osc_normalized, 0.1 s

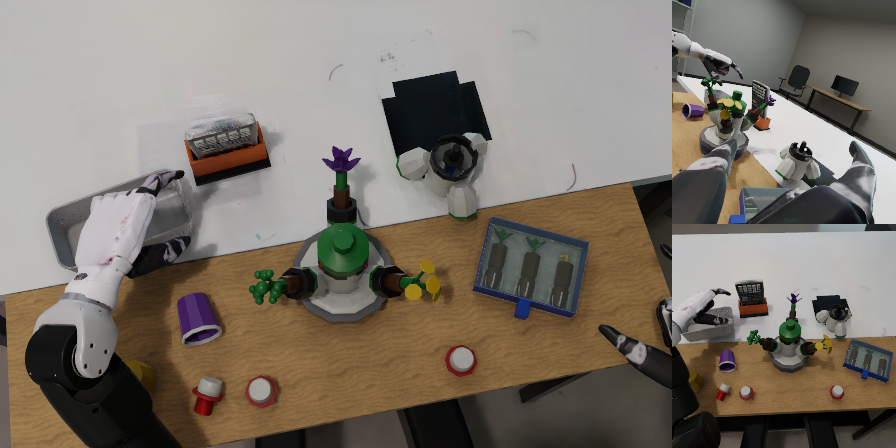R 341 -283 220, 67 74 5, 69 -65 33, 92, tips 1 72 171, 2 176 175, -12 94 122, -29 102 125, -46 105 121. L 534 199 160, 31 -60 -74, 89 -10 45, 67, tips -4 92 160, -3 178 159, 11 110 106, 31 106 108, 49 108 108. Camera 181 63 1005, 34 -5 -94, -15 -99 0

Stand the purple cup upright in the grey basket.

[0.000, 0.000, 0.000, 0.000, 0.000, 0.000, -1.00, 0.000, 0.000, 0.000, 0.000, 0.000, 0.000, 0.000, 0.000, 0.000, 0.000, 0.000, 0.000, 0.000, 0.000, 0.000, -0.072, 0.014, -0.029, 0.095, -0.058, -0.029, -0.62, 0.000, 0.000, 0.000, 0.000, 0.000, 0.000, 0.000, 0.000, 0.000, 0.000, 0.000, 0.000, 0.000, 0.000, 0.000]
